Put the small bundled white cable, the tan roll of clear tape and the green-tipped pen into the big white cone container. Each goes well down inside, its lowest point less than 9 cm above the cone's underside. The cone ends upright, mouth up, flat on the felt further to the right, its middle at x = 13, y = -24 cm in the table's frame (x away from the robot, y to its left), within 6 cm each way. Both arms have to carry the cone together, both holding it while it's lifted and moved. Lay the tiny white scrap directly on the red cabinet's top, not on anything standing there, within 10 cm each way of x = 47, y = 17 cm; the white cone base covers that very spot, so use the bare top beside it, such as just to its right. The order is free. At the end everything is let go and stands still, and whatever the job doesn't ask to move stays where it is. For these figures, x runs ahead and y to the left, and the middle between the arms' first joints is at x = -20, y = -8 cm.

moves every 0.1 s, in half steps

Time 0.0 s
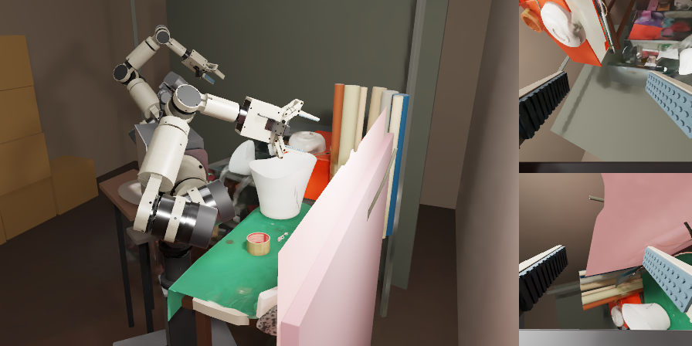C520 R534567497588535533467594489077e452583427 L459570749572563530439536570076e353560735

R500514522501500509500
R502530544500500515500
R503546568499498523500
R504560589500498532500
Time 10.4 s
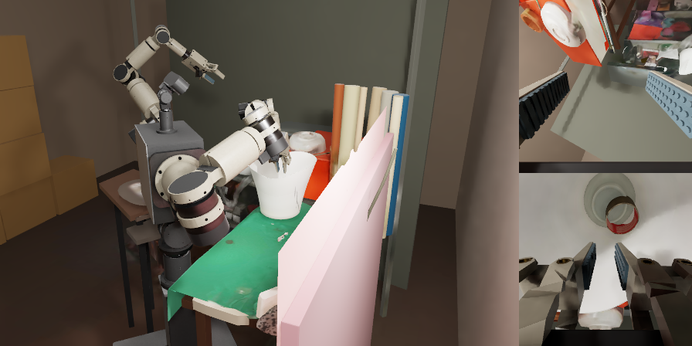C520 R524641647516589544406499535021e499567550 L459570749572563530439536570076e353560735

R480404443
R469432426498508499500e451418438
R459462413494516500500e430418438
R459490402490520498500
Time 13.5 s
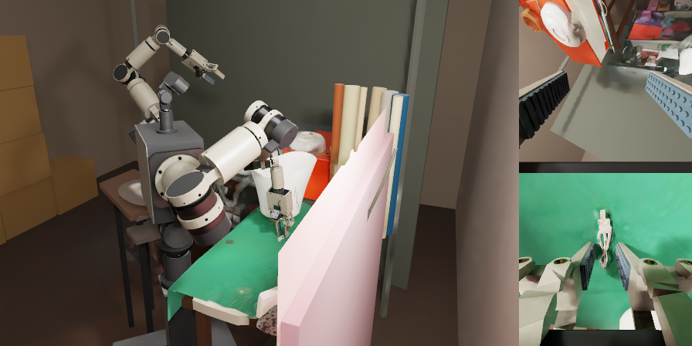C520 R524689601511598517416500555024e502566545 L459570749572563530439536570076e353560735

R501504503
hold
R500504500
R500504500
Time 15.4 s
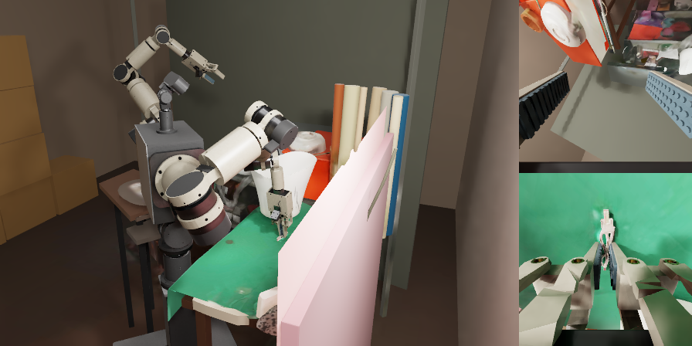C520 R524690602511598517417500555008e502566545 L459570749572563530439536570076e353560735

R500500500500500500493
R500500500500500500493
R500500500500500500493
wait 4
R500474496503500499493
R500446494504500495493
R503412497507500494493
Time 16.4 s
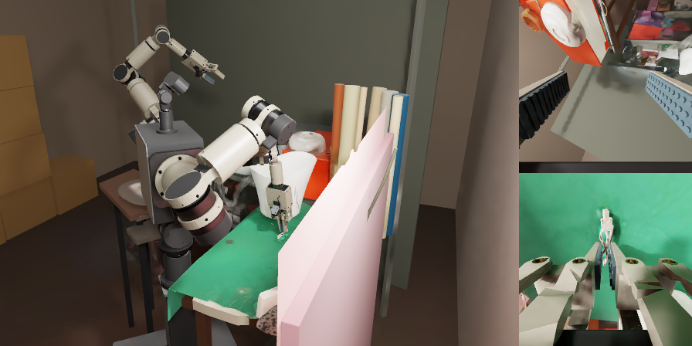C520 R524681601513597520417500555004e499560541 L459570749572563530439536570076e353560735

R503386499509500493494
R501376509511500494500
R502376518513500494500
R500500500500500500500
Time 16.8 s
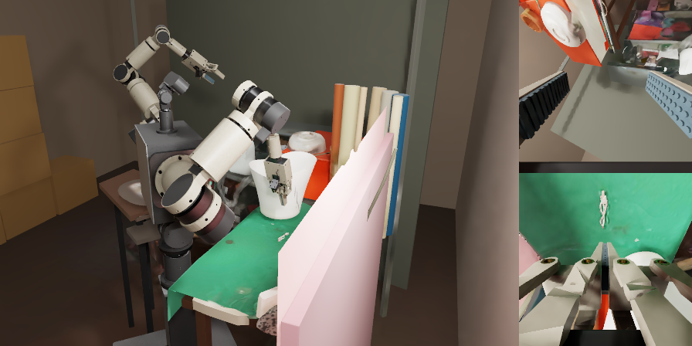C520 R524658602517595526417500555000e494550529 L459570749572563530439536570076e353560735

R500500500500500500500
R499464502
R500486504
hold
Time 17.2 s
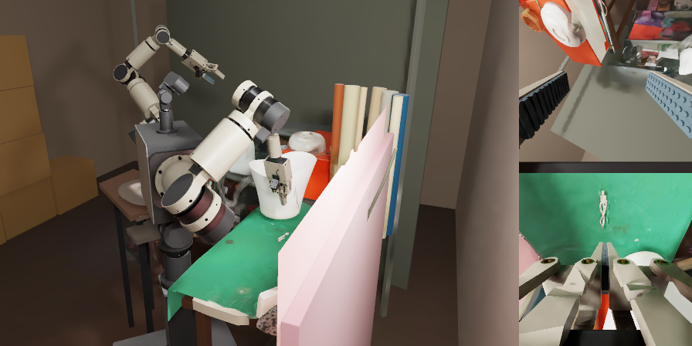C520 R524658602517595527417500555000e494550530 L459570749572563530439536570076e353560735

hold
R499520497495502502523
R500542496491502507523
R497564492487502510518
R495580490483504511500
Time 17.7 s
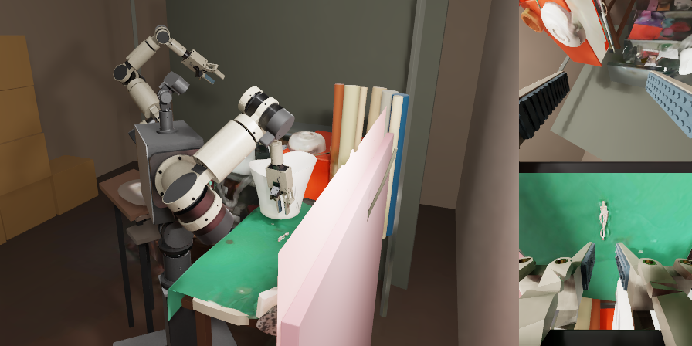C520 R524669601512598518418500557023e499556535 L459570749572563530439536570076e353560735

R495582491482504512500
R495580491482502512500
R496564494486502509500
R495544496491502507500
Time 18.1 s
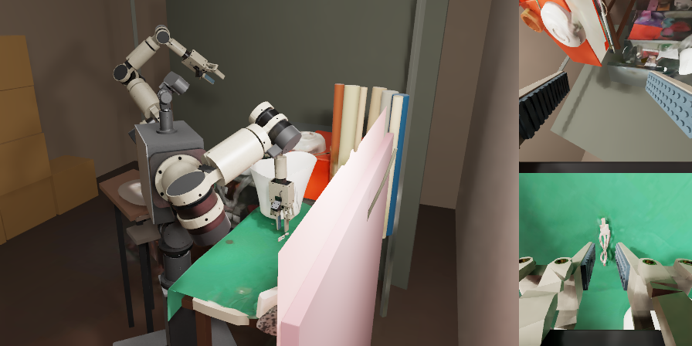C520 R523682599505600507419500559023e505566544 L459570749572563530439536570076e353560735

R497520497
R500504500
hold
hold
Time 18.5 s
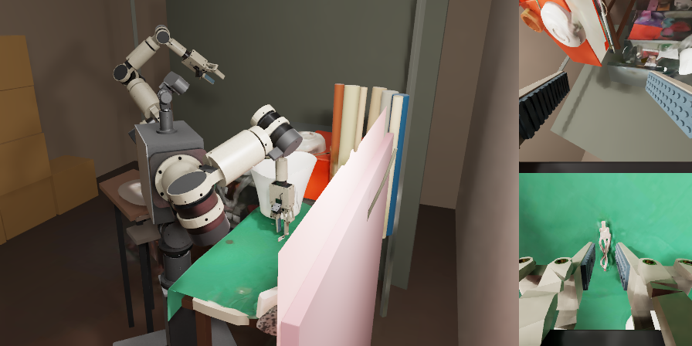C520 R523685599504600505419500559023e506569545 L459570749572563530439536570076e353560735

hold
R498502499
R498504499
R500504500
R500506500
R500506500501498498500
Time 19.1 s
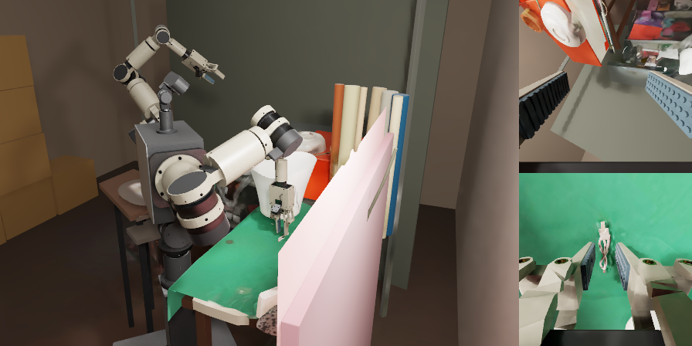C520 R523686599504600506419500559023e506569545 L459570749572563530439536570076e353560735

R501504498
R501502498e511504494
R498504499e513506494
R498506499
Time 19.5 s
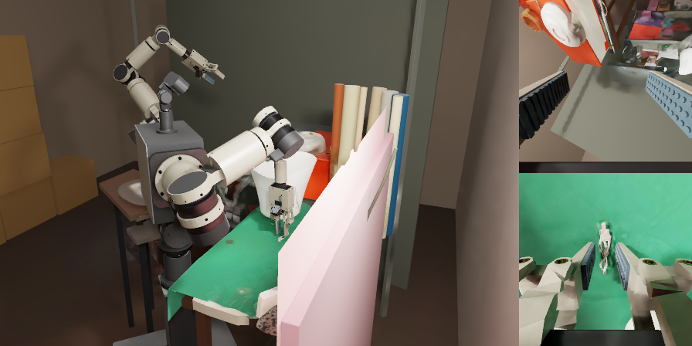C520 R523687599505600506419500558023e507570545 L459570749572563530439536570076e353560735

R500504500
R500504500
R500506500
R498506499
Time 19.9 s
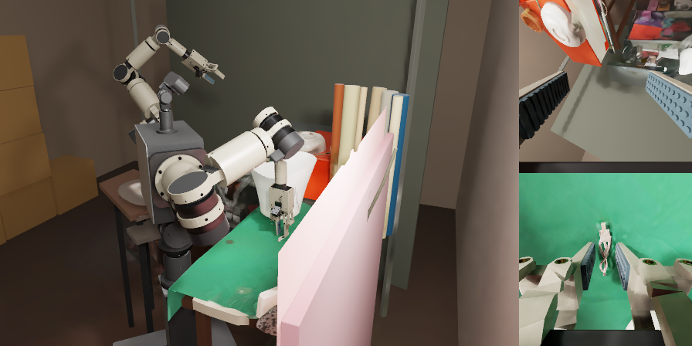C520 R523688599504600506419500558023e508570545 L459570749572563530439536570076e353560735

hold
R500502500
R500504500502498501500
R500506500e511504494
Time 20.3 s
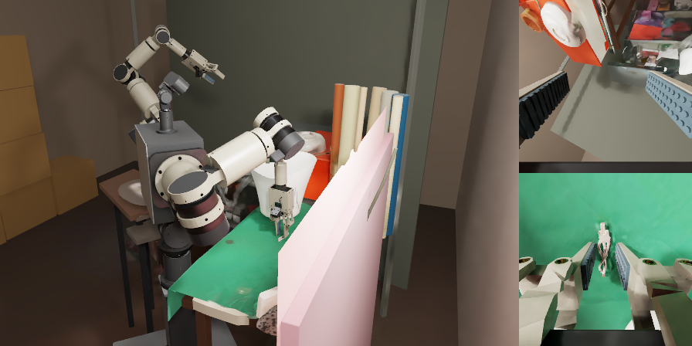C520 R523688599504600506418500558023e508570545 L459570749572563530439536570076e353560735

R501506498
R498506499
R498504499
R501504498
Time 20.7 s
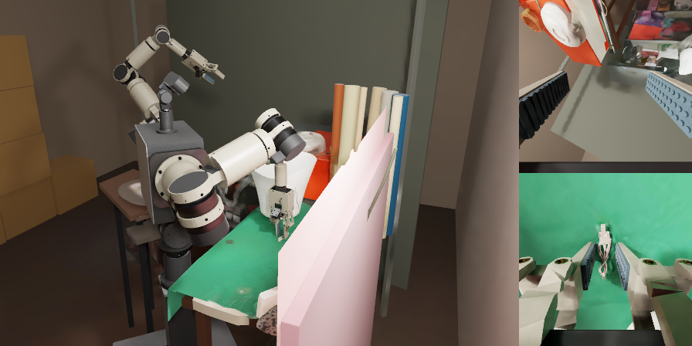C520 R523690599504600507418500557023e509571544 L459570749572563530439536570076e353560735

R500504500
R500504500
hold
R500502500
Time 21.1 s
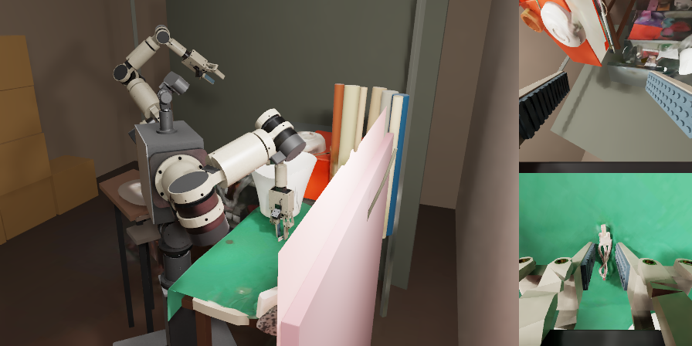C520 R523690598504600506418500557023e509571544 L459570749572563530439536570076e353560735

hold
R500502500e510506495
Re512508496
R498502499
R500502500
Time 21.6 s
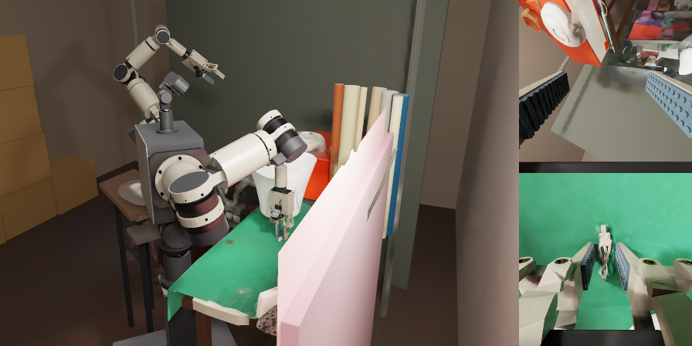C520 R523690598504600507418499558023e510572544 L459570749572563530439536570076e353560735

hold
R500502500
hold
R500502500
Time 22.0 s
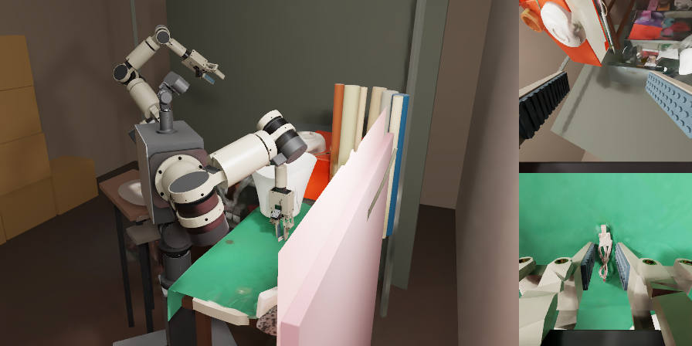C520 R523691598504600506418500557023e511572544 L459570749572563530439536570076e353560735

R500500500
hold
hold
hold
hold
R500502500
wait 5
R500498500500502500500
hold
hold
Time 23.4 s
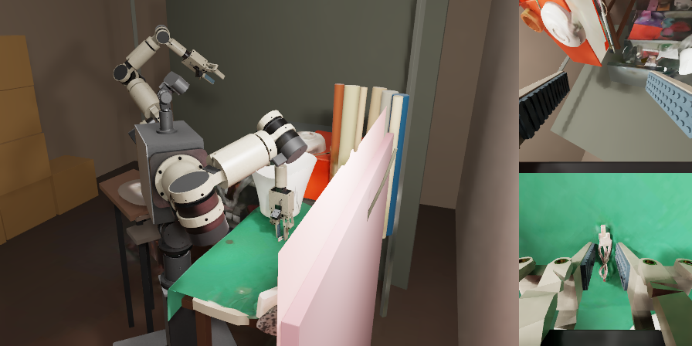C520 R523691598504600507419500558023e511572544 L459570749572563530439536570076e353560735

hold
hold
R500500500500500500477
R500500500500500500477
R500500500500500500488
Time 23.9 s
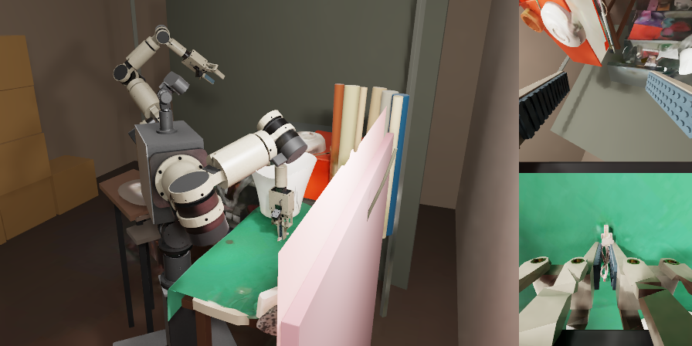C520 R523691598504600506419500558008e511572544 L459570749572563530439536570076e353560735

R500500500500500500493
R500500500500500500493
R500500500500500500493
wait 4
R500496500
R500492500
R500482500
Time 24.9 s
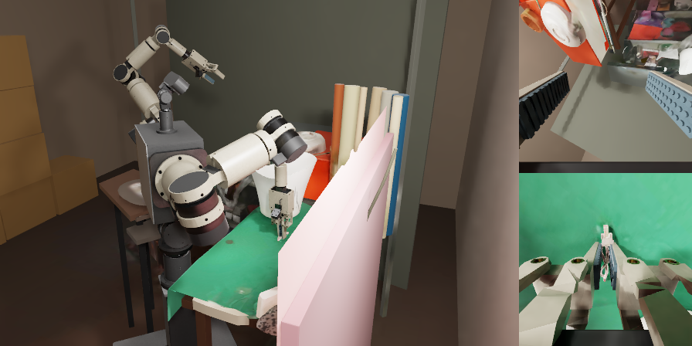C520 R523689598504600506419500558008e511572543 L459570749572563530439536570076e353560735

R500476500
R502486501
R502496501
hold
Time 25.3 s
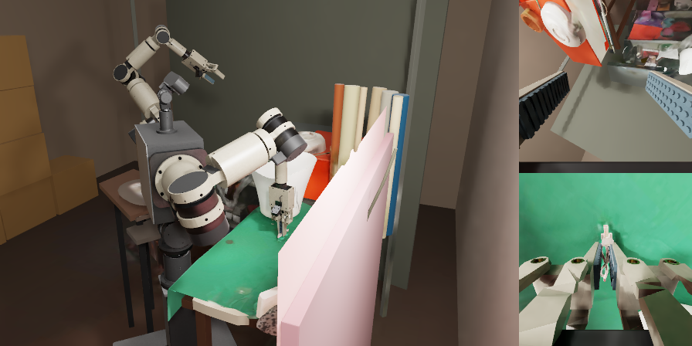C520 R523687598504600506419500558008e510569542 L459570749572563530439536570076e353560735

hold
R501474498503500497493
R500446494506500496493
R501414498509500493493
R501388503513498490493
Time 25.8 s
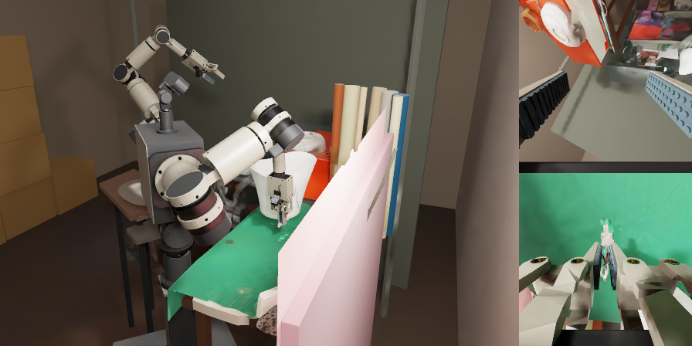C520 R523672598508599512418500558008e506561535 L459570749572563530439536570076e353560735

R503380514516498487493
R504378527518498488493
R504380529518500488493
R502380533518500488493
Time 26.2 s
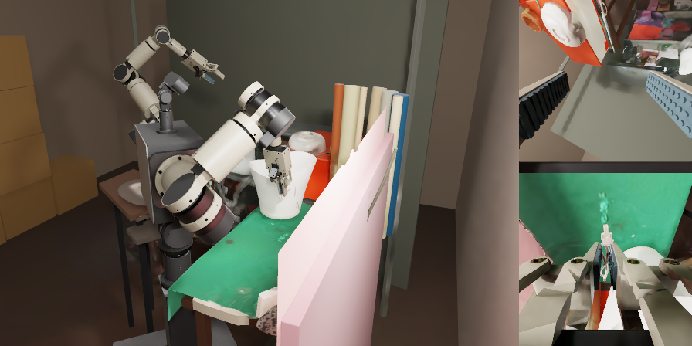C520 R523646603517595525418500557008e497550526 L459570749572563530439536570076e353560735

R503396557518498488493
R504408583518498488493
R504442600514498491493e464510559
R504470615512498492493e467528584
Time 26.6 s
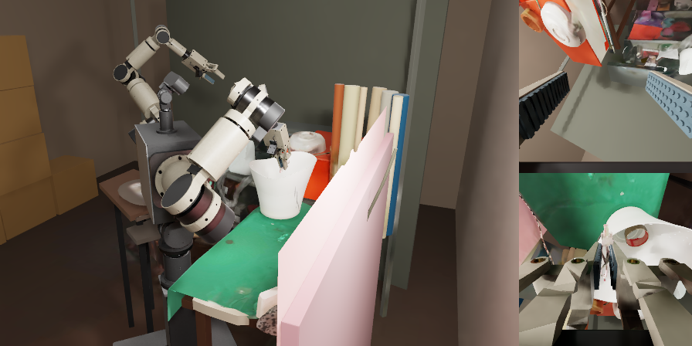C520 R525629623525590536417500556008e490550532 L459570749572563530439536570076e353560735

R505490618508498490493
R507502619509498493493
R513536599508498497493
R517566582
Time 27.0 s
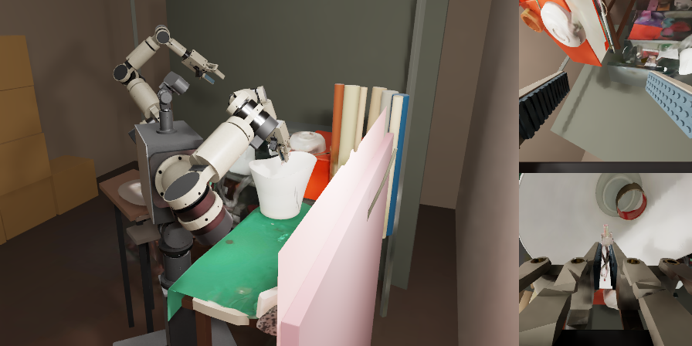C520 R528632646529586542417501555008e489562550 L459570749572563530439536570076e353560735

R523586552
R524600531
R526598521
R522598520
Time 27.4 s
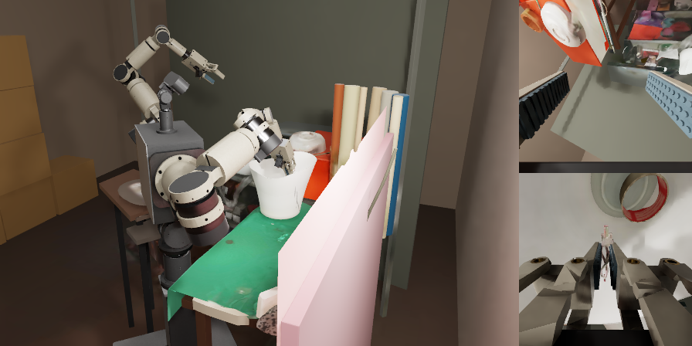C520 R534653654529586542417501555008e493575559 L459570749572563530439536570076e353560735

R515586512501502498493
R505574509
R506564502499500497493
R499564502
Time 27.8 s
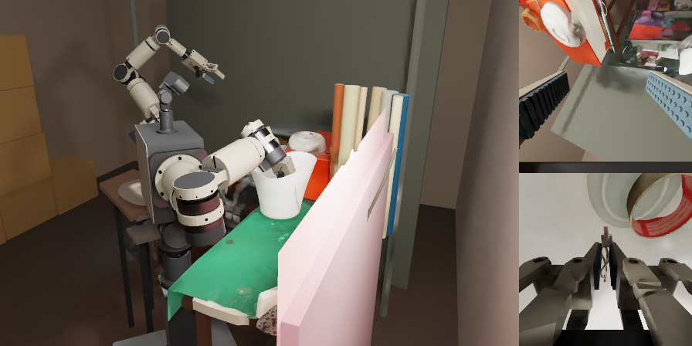C520 R536669656531585543417502556008e498584562 L459570749572563530439536570076e353560735

R500562500497500497493
R498564499
R496556500500502500493
R498548499499502497493
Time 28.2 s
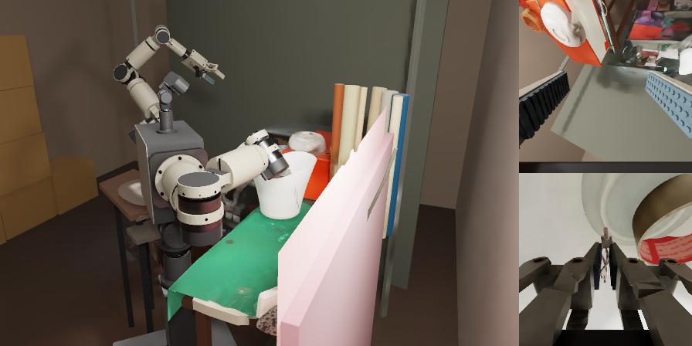C520 R536681656533585542418504556008e501591563 L459570749572563530439536570076e353560735

R498526499
R498506499
hold
hold
R499502502500500500514
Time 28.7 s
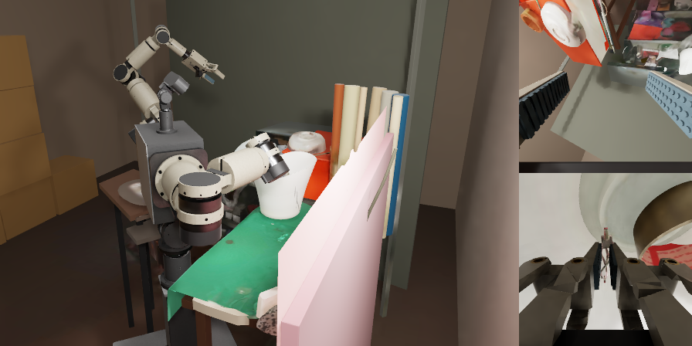C520 R536683656533585541418505556008e502593563 L459570749572563530439536570076e353560735

R500500500500500500512
R500500500502500501509
hold
hold
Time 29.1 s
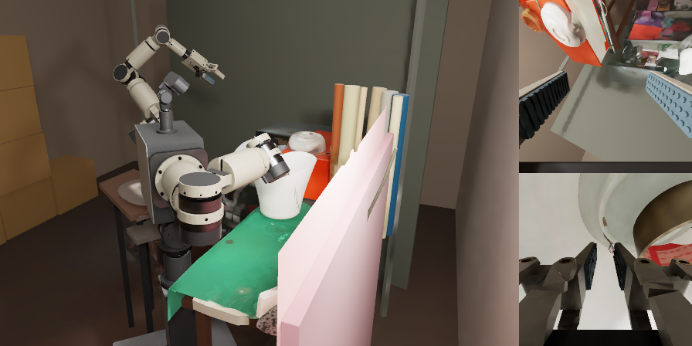C520 R536683656533585542418504556019e502593563 L459570749572563530439536570076e353560735

hold
hold
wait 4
R500476500
R500452500499500502500
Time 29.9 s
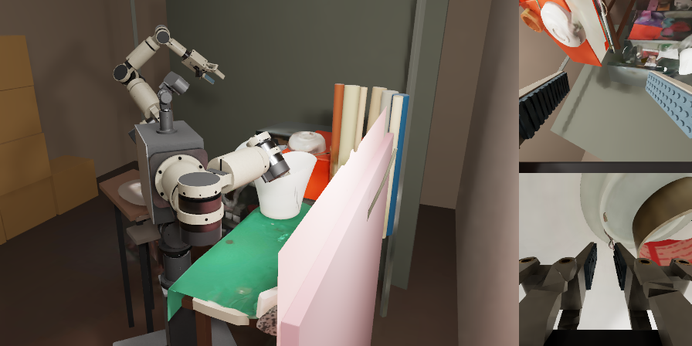C520 R535680656533585542417504556019e502591562 L459570749572563530439536570076e353560735

R501426498500498504500
R499406497500498504500
R493398491502500507500
R489398483505502510500
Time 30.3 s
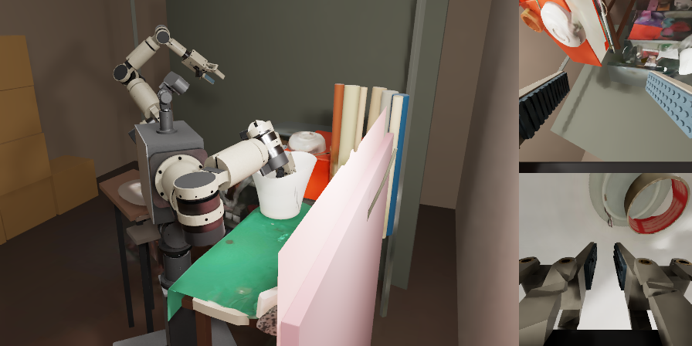C520 R534660654528586542417499556019e503581557 L459570749572563530439536570076e353560735

R483398467506508511500
R476396458508510514500
R481402456506510513500
R483410455506510513500e474430451
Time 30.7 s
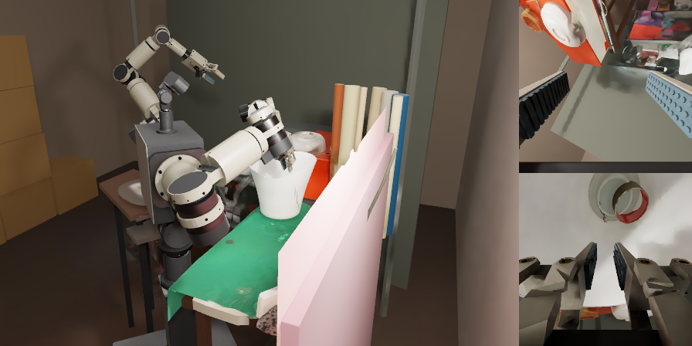C520 R529638644521587544422488562019e504567546 L459570749572563530439536570076e353560735

R508428447509512516505e488440444
R537444439509514516505
R554466439508514518511
R564484441508514518508
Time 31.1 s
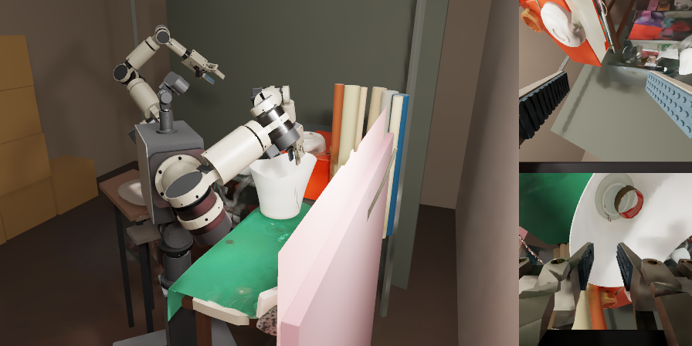C520 R537628631514587548432474568028e506559534 L459570749572563530439536570076e353560735

R552492454508510514508e517490462
R536494469505506510500e499488480
R522496483
R503500497
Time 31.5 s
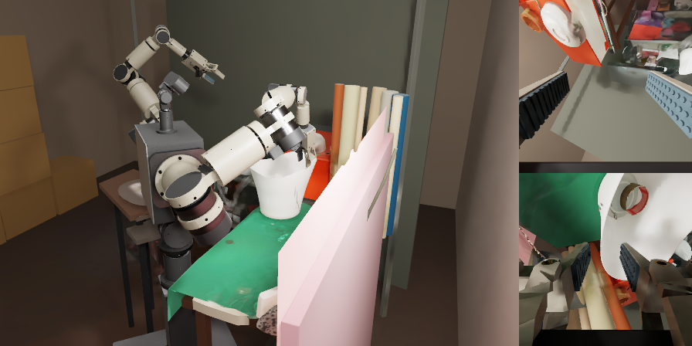C520 R544627626511586549436468570033e509558529 L459570749572563530439536570076e353560735

hold
hold
hold
L496490505501500498500e497504501
L483460517501496487500e490512509
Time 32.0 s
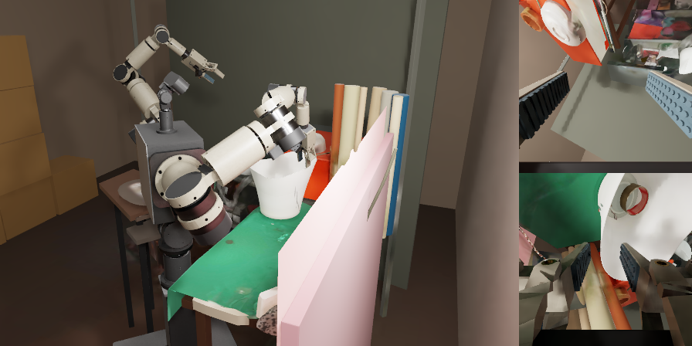C520 R543627626511586549436468570033e509558529 L458567750573561531439537570076e352561735

L463424535501492475500e483526517
L439396551501490466500e477538525
L412380566495488457500e477548532
L381380578487486450500e477558536
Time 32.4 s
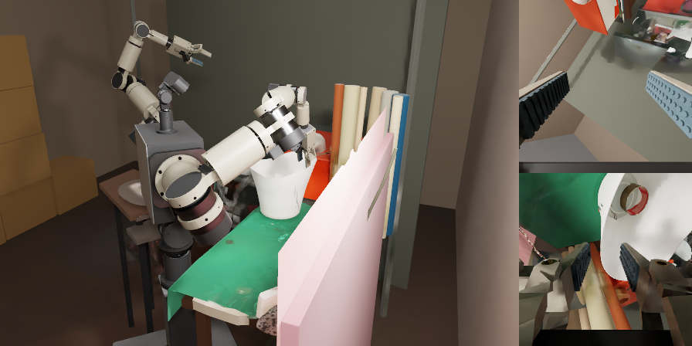C520 R543627626511586549436468570033e509558529 L441544763584539537446555563076e347570741

L356398588479486444500e480566540
L341428594470488441500e487574544
L337468597459494441500e499578547
L351512596452504442500e510576547
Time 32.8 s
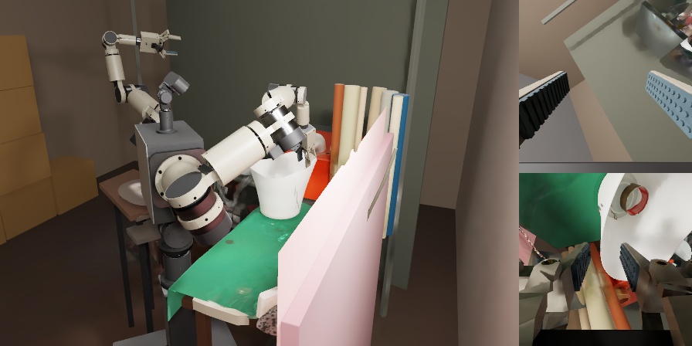C520 R543627626511586549436468570033e509558529 L406533785592511537474588540076e346586751

L381550589448516445500e521576545
L420576572446528451500e531568542
L460590553448536458500e539558537
L496590533452544464500e544550535
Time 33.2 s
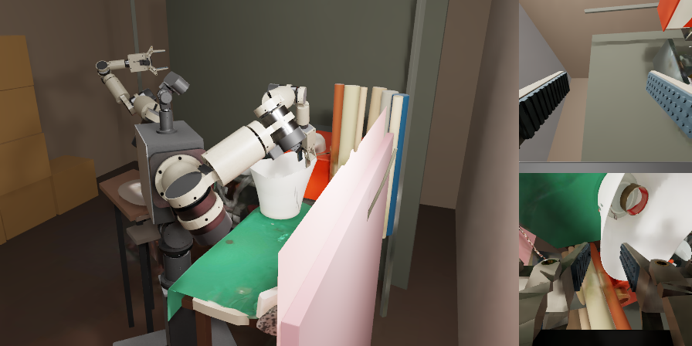C520 R543627626511586549436468570033e509558529 L391548799598491520508600506076e351599759

L521580512459548469500e547542529
L532562495469546475500e544532524
L534546483478542480500e538522517
L529530481484532485500e530514512
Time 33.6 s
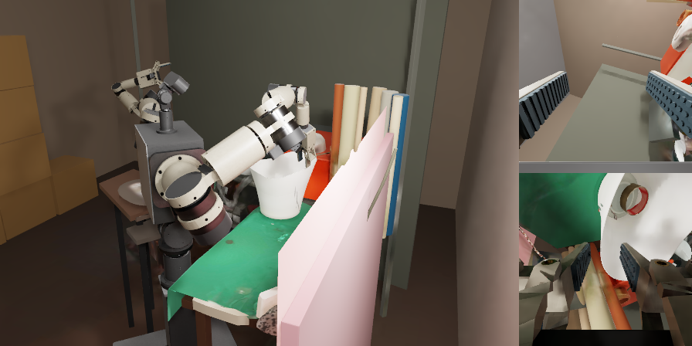C520 R543627626511586549436468570033e509558529 L398563798595472488524593473076e361607765

L517514489492518493500e515508506
L505504498499506497500e500500500
hold
hold
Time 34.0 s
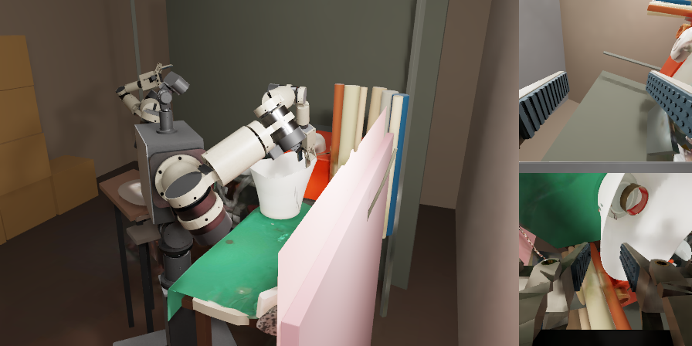C520 R543627626511586549436468570033e509558529 L399565797594470483524592470076e363608765

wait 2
L503498499499504497500e502500501
L508492497497510490500e511504504
L514486492495518479500e527512508
L517482489491528468500e542518512
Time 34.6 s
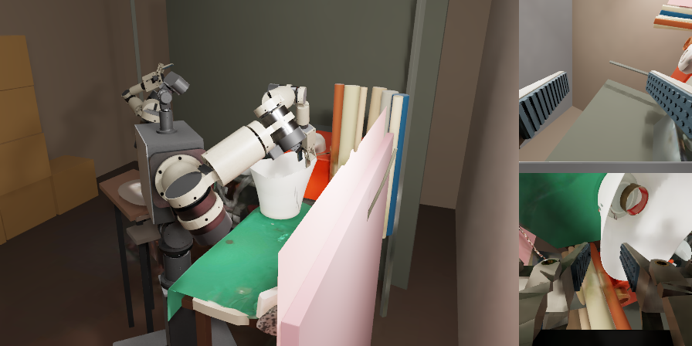C520 R543627626511586549436468570033e509558529 L401562796587458474532588464076e368609766

L519478490488536459500e553520512
L518478492487542450500e564522512
L516478493483550444500e574526510
L511486500479556438500e583528507
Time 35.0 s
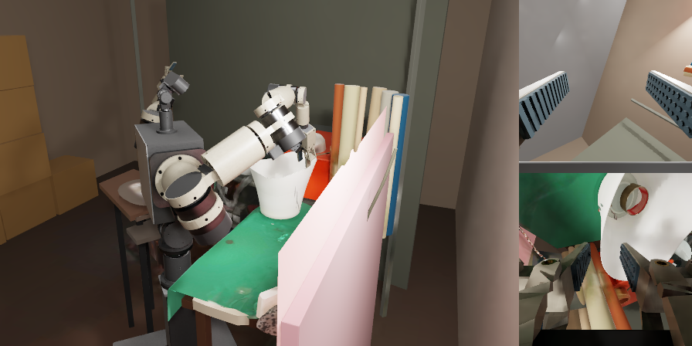C520 R543627626511586549436468570033e509558529 L404557794550425456546566441076e383615769

L509496510475560432500e592528500
L506508522472564429500e595526492
L513526533470568424500e591524486
L529544541467570425500e590524477
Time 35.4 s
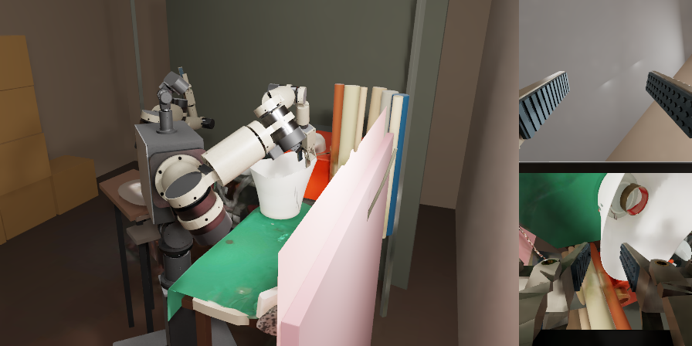C520 R543627626511586549436468570033e509558529 L406560799489407465537529412076e402620767

L537560547463574423500e603526467
L558576549462576423500e600522458
L579588544461574425500e605518447
L603596532462572427500e601512439
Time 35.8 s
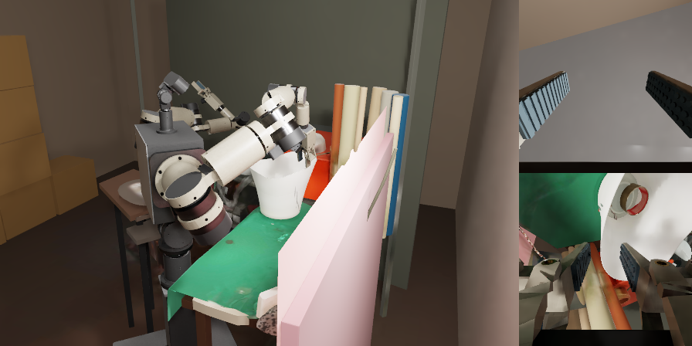C520 R543627626511586549436468570033e509558529 L421579810426436523479489403076e427624756

L622594518461570429500e593506433
L633590501462568432500e583504431
L638580483464564434500e572500432
L638568466467558437500e564496430
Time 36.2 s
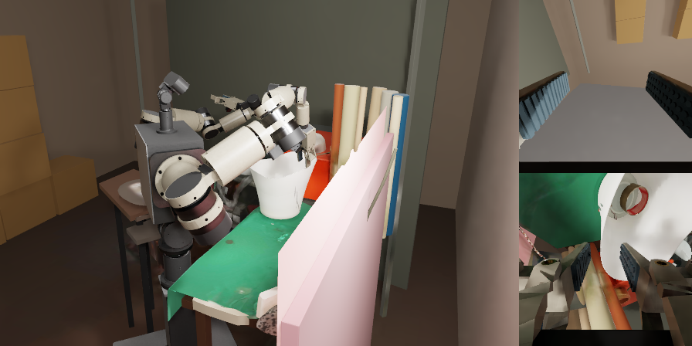C520 R543627626511586549436468570033e509558529 L450598810432491573428490431076e445625742

L632556453469552443500e555494431
L619542448473546449500e544494438
L602528448477538454500e537494444
L584518449480532462500e530494452
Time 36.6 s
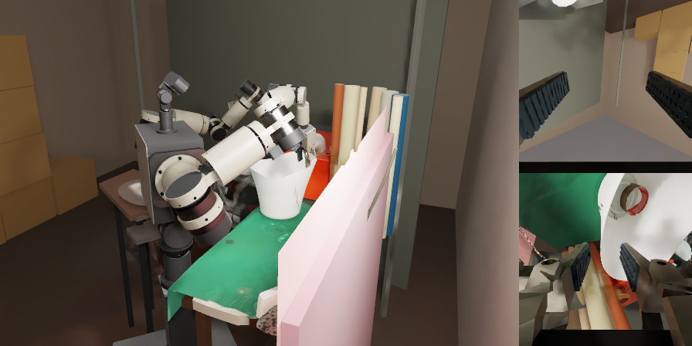C520 R543627626511586549436468570033e509558529 L475606798464528589409510460076e454623728

L564512456484524470500e522494461
L545506466489516479500e515494472
L525502480494510487500e508496484
L509500495498504495500e502498494
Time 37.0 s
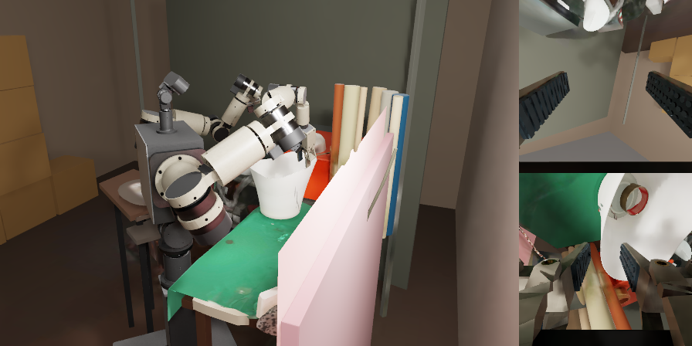C520 R543627626511586549436468570033e509558529 L484608793478538590407521469076e457623723

hold
hold
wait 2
L524502488500508504500
L549506474500518506500
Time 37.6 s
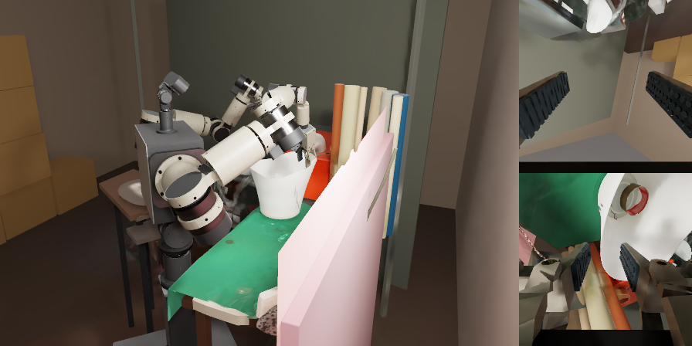C520 R543627626511586549436468570033e509558529 L487608791482538591406519473076e458623721

L577508457498532510489
L600510447501542513489e515522446
L610508438501546513483e516522437
L613508431499546514490
